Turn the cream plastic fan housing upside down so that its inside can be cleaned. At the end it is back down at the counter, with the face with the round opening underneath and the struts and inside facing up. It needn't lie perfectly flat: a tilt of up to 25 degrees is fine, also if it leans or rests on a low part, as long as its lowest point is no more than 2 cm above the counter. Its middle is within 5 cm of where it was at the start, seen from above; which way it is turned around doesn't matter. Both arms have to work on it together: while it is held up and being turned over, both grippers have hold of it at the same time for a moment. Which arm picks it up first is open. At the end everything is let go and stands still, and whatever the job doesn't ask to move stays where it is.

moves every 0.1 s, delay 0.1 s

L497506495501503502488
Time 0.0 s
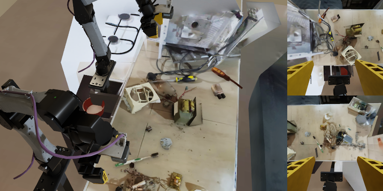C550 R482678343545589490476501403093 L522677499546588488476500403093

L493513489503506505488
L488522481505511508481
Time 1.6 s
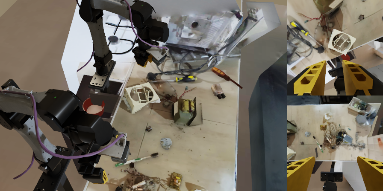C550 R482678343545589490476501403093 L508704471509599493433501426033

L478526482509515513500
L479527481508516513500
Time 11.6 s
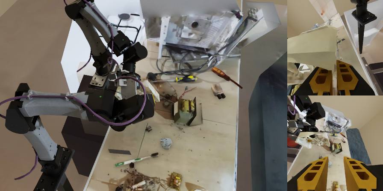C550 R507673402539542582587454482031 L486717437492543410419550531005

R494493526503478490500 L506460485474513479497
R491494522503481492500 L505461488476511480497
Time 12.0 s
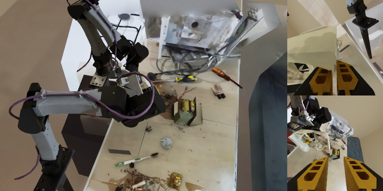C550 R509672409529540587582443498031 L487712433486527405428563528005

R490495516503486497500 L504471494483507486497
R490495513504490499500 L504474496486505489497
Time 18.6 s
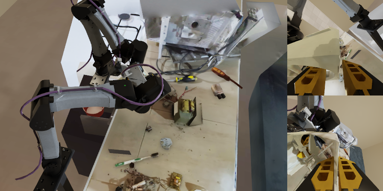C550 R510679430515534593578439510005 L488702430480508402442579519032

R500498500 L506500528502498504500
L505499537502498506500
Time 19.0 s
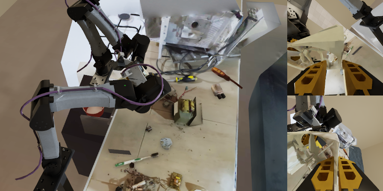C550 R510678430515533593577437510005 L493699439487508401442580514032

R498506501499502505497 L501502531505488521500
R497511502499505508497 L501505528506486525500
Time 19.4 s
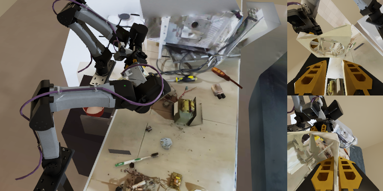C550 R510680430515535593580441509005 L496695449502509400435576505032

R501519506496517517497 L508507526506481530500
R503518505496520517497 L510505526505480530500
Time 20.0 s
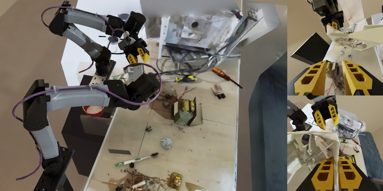C550 R507691434523548585594466494005 L502691462529519406419557486032

R506519505495524519497 L508506526503479529500
R505519506495524518497 L507506525503479528500
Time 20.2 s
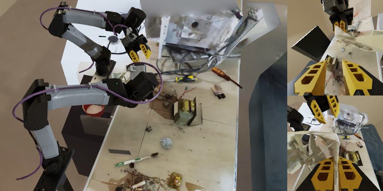C550 R506695436526553581596475486005 L505689466538524410416550478032

R505520505495524518497 L507506526502479528500
R505523504495525520497 L507506526502479528500
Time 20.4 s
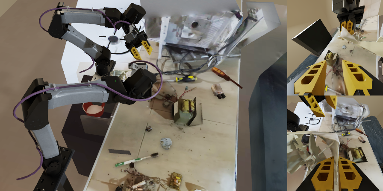C550 R506697438529557577596483477005 L507688470545529416415544470032

R504527503495525521497 L508506526502478528500
R504531503494525523497 L507506526502478528500
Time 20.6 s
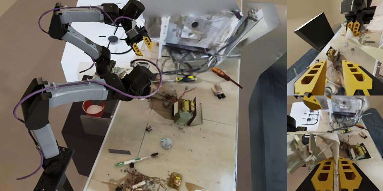C550 R506699439531561573594490468005 L508685474552534421416539461032

R504534503493525524497 L508509526501478529500
R505536503493524524497 L509509528501477529500
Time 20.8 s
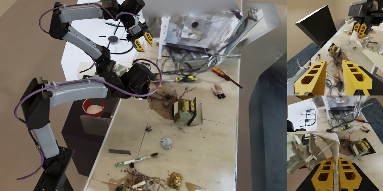C550 R505702440532566568591498459005 L510683478557539428418533453032

R506532503493525523497 L508509527501477528500
R506528502494525522497 L508508528501477527500
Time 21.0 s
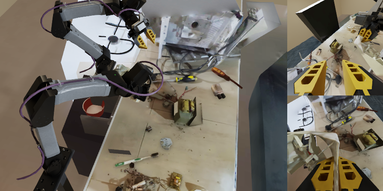C550 R504708441530572563586508450005 L513682482561546435421526444032

R506527502494524521497 L507507528501476526500
R505529501493524522497 L507507528501476526500
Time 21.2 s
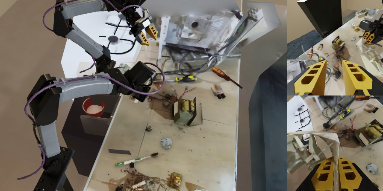C550 R504711442528576558580515442005 L515681486563553443426521437032

R504530501493524522497 L506507528501476526500
R503531501493524522497 L506507529501476526500
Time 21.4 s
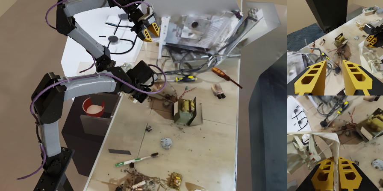C550 R505714443526580554572521434005 L518679490564559451431515429032

R501531500493524522497 L505508530501475526500
R501531499492523522497 L504507529501475525500
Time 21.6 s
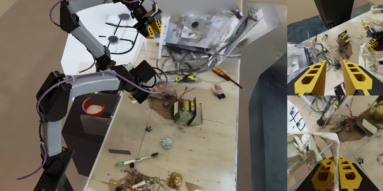C550 R504718444522584549563526427005 L520678494563566459438511422032

R501532498492523522497 L503507529501475525500
R500532498492523523497 L503508530501475525500
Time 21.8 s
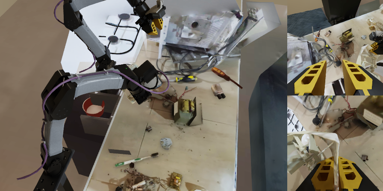C550 R505722445518587545552531420005 L522677498562571467447508416032

R498534497491523523497 L501509528501476524500
R497534497491523523497 L499510527501478523500
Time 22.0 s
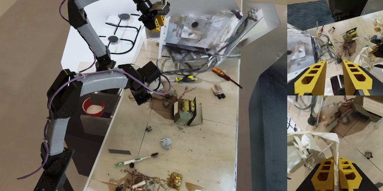C550 R505725445514590542541534415005 L525675502560576475456505410032

R496536497491521522497 L497511524500482520500
R496537496492519520497 L497510522500484518500
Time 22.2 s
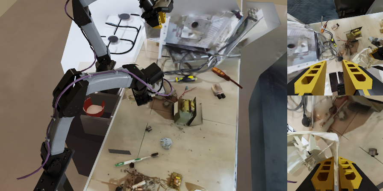C550 R505729445508592538528535411005 L526674506556581482464504407032

R496541496493516517497 L495512514499489515500
R495541497494512514497 L493513507498493512500
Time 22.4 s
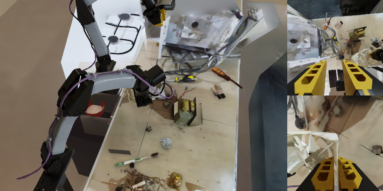C550 R505734445504593536518534408005 L527674509553583487470504405032

R496535497495509511497 L492514503498496510500
R497532498496506508497 L493513502498497509500
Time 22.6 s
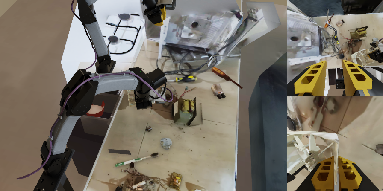C550 R505738445501594533511533406005 L527674510552585488473503404032

R497529498497504506497 L495512501498497508500
R497529498498503504497 L496511501498497507500
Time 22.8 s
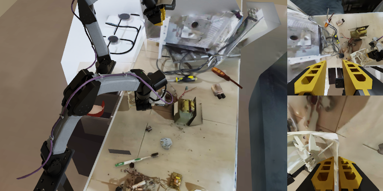C550 R504741445499595532508532406005 L526674510551585488473503404032

R497528498498502503497 L497509501498498506500
R497528498498502503497 L498507501499499504500
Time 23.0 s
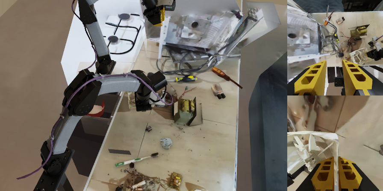C550 R504743445499595532507532406005 L525676511548587488474501403032

R499526499498501503497 L498504500
R499526500498501503497
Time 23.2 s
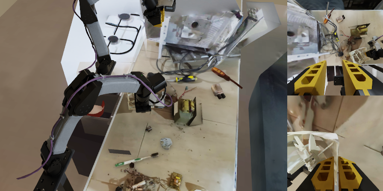C550 R504744445499595532507532406005 L525677511546588488475500403032

R498526499498501503497
R497525498498501503497
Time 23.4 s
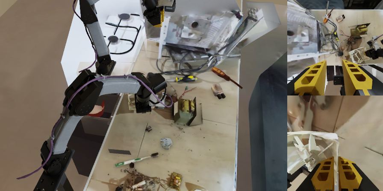C550 R504745445499595532507532406005 L525677511546588488475500403032

R496525498498501503497
R497523498498501503497
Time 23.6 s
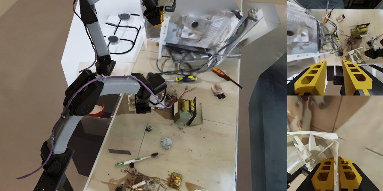C550 R504747445499595532507532406005 L525677511546588488475500403032

R497521498498501504497
R497520498498501504497
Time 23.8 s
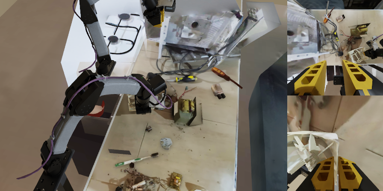C550 R504747445499595532507532406005 L525677511546588488475500403032

R496518498498501504497
R497517498498501503497
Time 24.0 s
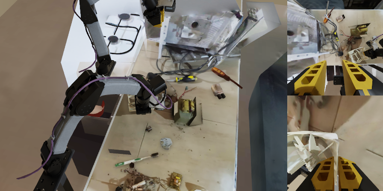C550 R504748445499595532507532406005 L525677511546588488475500403032

R497517498498501503497
R497515498498501503497
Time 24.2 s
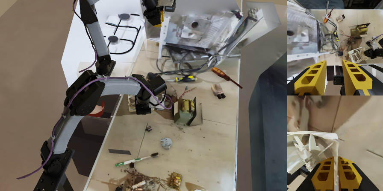C550 R504749445499595532507532406005 L525677511546588488475500403032

R497511498499501503497
R498504499
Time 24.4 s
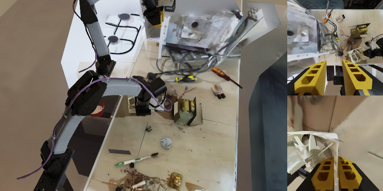C550 R504751445497595531506531405005 L525677511546588488475500403032

R498502498
R498502498
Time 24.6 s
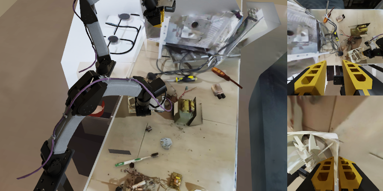C550 R504751445497595532506532405005 L525677511546588488475500403032

R498502498
R498502498
R498502498
R498502498
R499501498
R499501498
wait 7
R500501499499500500526
R500501499499500500526
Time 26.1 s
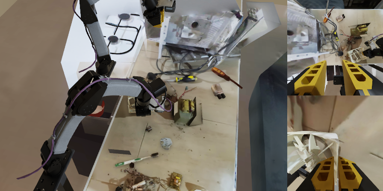C550 R504752445497595532505532405008 L525677511546588488475500403032

R500500499499500500519
R500498499
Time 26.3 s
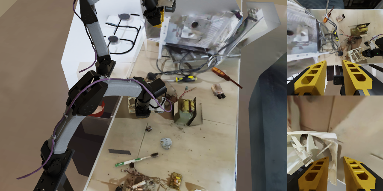C550 R504753445496595532505532405029 L525677511546588488475500403032

R501496500
R501497500
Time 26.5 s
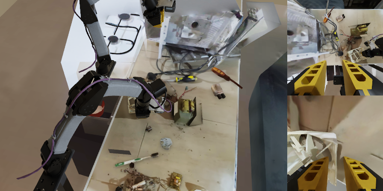C550 R503753445496595531505532405030 L525677511546588488475500403032

R501491500
R501486500
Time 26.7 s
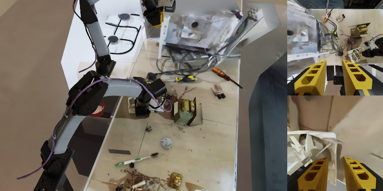C550 R503753445496595531505531405030 L525677511546588488475500403032

R502476500
R503467501
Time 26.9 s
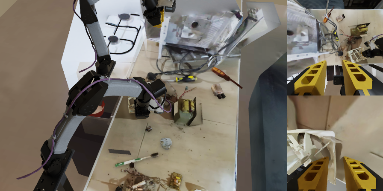C550 R502753444494595530504530405030 L525677511546588488475500403032

R506452501502500496500
R507441500503500496500
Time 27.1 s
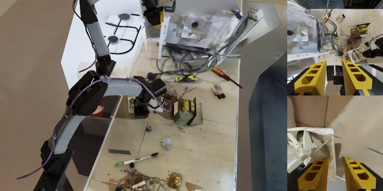C550 R502751444493595529504529405030 L525677511546588488475500403032

R506434499503499495500
R505431498503499495500
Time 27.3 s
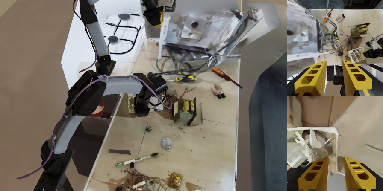C550 R502746444493595529504529404030 L525677511546588488475500403032

R503446497503499495500
R501463496502499496500
